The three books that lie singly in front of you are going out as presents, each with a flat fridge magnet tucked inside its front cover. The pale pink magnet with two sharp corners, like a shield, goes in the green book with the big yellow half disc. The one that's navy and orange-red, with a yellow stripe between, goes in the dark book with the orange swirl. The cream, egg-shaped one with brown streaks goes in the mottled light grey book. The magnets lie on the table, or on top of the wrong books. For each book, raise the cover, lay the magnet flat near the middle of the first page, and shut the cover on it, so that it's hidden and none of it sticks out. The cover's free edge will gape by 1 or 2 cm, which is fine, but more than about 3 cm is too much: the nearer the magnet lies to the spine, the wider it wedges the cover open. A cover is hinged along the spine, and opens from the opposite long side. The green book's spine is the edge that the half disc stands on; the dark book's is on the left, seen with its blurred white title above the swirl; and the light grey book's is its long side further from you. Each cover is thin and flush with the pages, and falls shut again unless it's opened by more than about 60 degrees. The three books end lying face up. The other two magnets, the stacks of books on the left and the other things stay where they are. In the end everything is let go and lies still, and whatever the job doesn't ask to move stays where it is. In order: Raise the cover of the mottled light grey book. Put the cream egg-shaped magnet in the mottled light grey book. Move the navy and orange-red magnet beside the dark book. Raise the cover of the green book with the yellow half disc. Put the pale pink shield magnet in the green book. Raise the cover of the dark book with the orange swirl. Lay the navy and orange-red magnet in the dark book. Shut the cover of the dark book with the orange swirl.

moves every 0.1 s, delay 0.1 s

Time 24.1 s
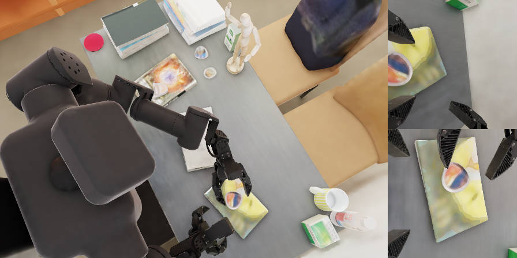C577 R522756222541588523550500413108e438681158 L538748241528555421406500466084e440706321

L500503499e505498502
L499503500
L499503501
L499503501
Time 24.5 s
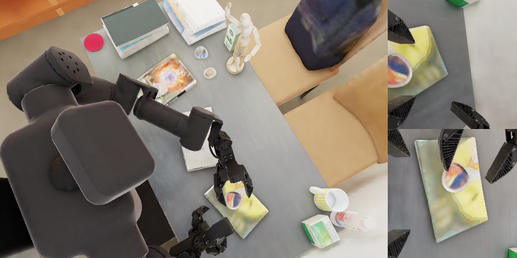C577 R522756222541588523550500413108e438681158 L539749240527556422405500468084e443705322

L499503501
L499503501
L499502501
hold
hold
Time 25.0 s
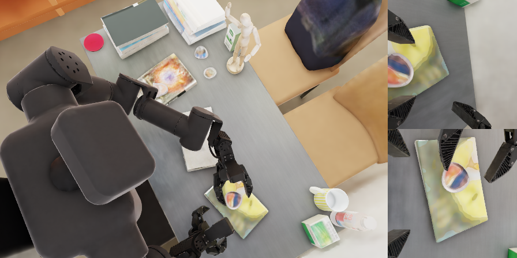C577 R522756222541588523550500413108e438681158 L539749240527557422405500468084e443705322

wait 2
L500512500
L499524500
L498523499
L499514498e506496506
L500506498e508495509
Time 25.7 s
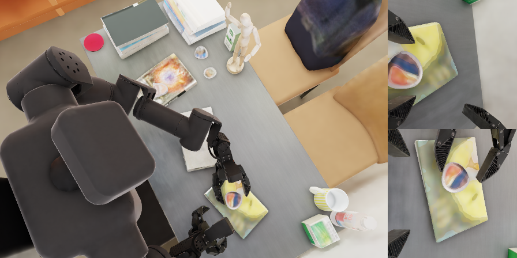C577 R522756222541588523550500413108e438681158 L538757241527557422405500468084e443705321

L500506502
L501502500500501500462
L501500500500501500462
L501498499500500500470
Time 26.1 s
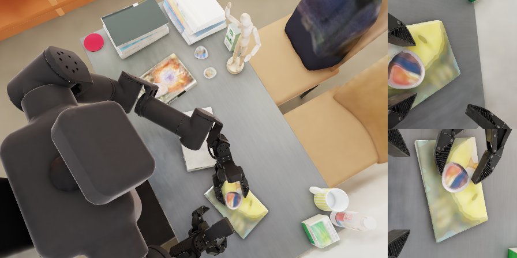C577 R522756222541588523550500413108e438681158 L538759240526557422405500468070e445704324

L500500500500500500483
L500500499500500500483
L500500499500500500483
L500489499
L500478500
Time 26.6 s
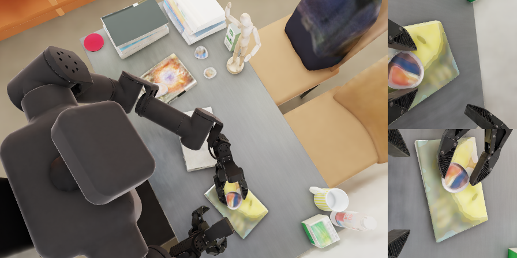C577 R522756222541588523550500413108e438681158 L538758240526557422405500468064e444704324

L494469509
L488467519e490494529
L484468524e487493532
L484467523
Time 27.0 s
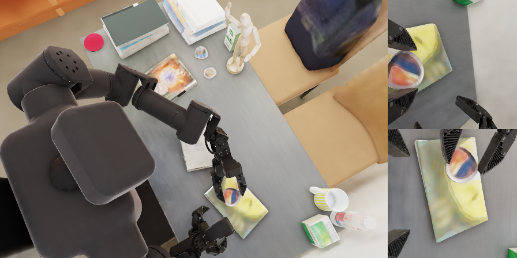C577 R522756222541588523550500413108e438681158 L534747245526557422405499468064e442703331

L484466522
L484467522
L491480513
L498492504
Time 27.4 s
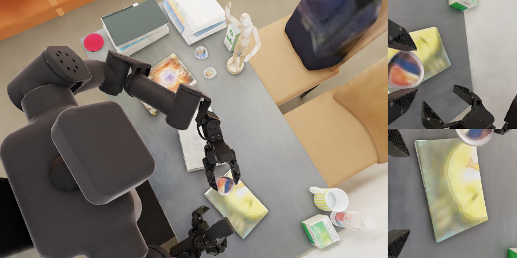C577 R522756222541588523550500413108e438681158 L528735253526557422405500468064e436701340

hold
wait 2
L500498500e498501500
L501495500497499500490e496502497
L503491500494497500490e492505494
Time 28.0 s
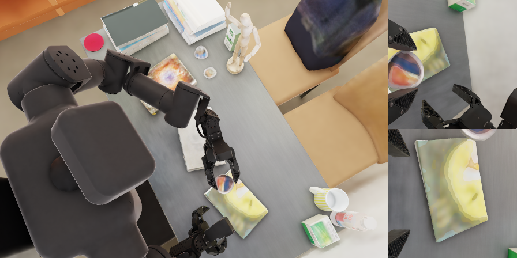C577 R522756222541588523550500413108e438681158 L528734254526557422405499468064e435701340

L505487501491496499490e488507491
L506484503489495499490e484509488
L507484509488493500490e480510485
L508485515486490499490e475511482
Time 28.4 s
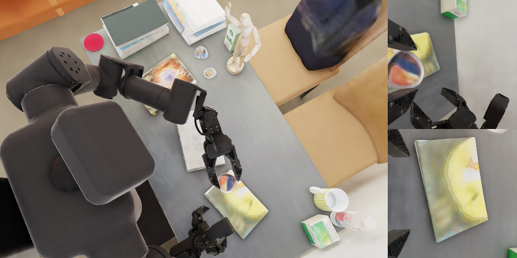C577 R522756222541588523550500413108e438681158 L529728255532546417407496463064e429703336

L507486523485488499490e470511480
L504491532485487500490e467509478
L502494541486485500490e464508476
L497501550487483500490e461505474
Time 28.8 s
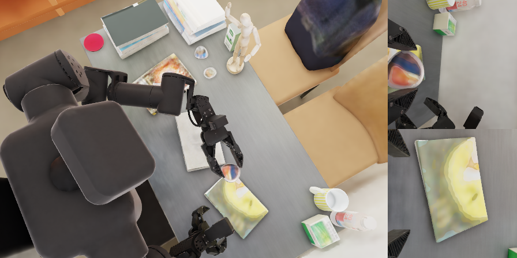C577 R522756222541588523550500413108e438681158 L532722266546527416415489449064e417707328

L489506557488482500490e457502473
L481514565489480502490e455498472
L471522571491479503490e453494471
L459527575495478503490e451489471
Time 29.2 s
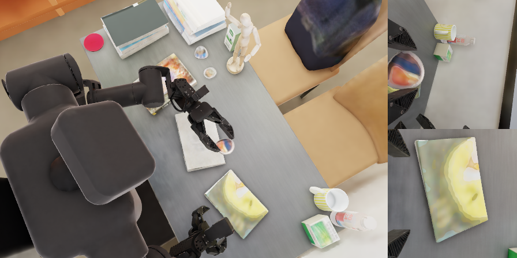C577 R522756222541588523550500413108e438681158 L528724286565515425428480434064e403708319

L446531575498478505490e450484471
L434531573500479506490e451479471
L425529571502479507490e454475472
L416526567504480508490e456471473
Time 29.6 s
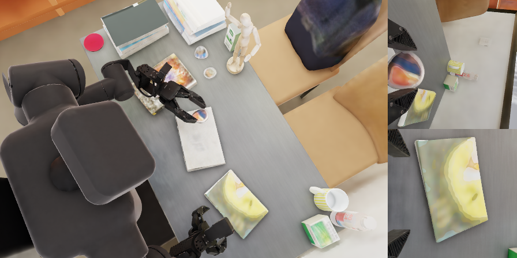C577 R522756222541588523550500413108e438681158 L504735320585517450455474414064e381700306

L410521561507483510490e459467475
L407515555508485511490e462465477
L407507548509486511490e466463479
L409501541510488512490e470462480
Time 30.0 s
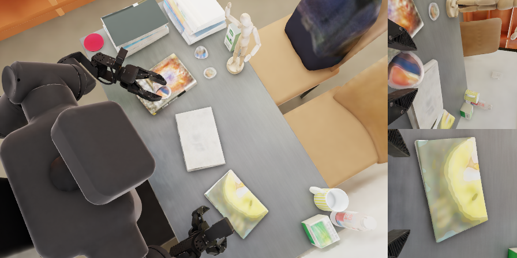C577 R522756222541588523550500413108e438681158 L473742342591529471477478405064e366689298

L415495534510491512490e475463483
L423489528510493511490e479465486
L433486523509495510490e483467488
L443486518507496509490e487472491
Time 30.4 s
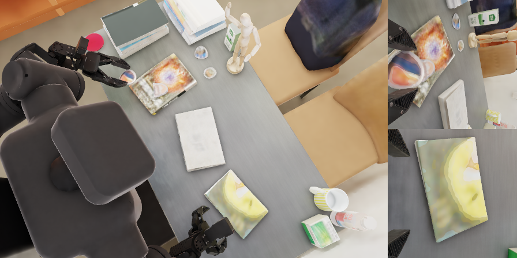C577 R522756222541588523550500413108e438681158 L436738358587547490493492401064e355673290

L455487514506497508490e490477492
L467490509505498506490e494483494
L481494504503499503490e496490496
L492498501e499496498
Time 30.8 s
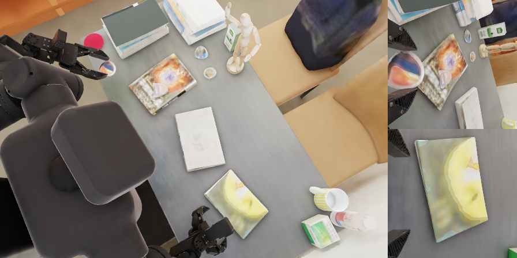C577 R522756222541588523550500413108e438681158 L421734363583556497497499400064e351665288

L497500500
hold
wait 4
L500512500
L500523500
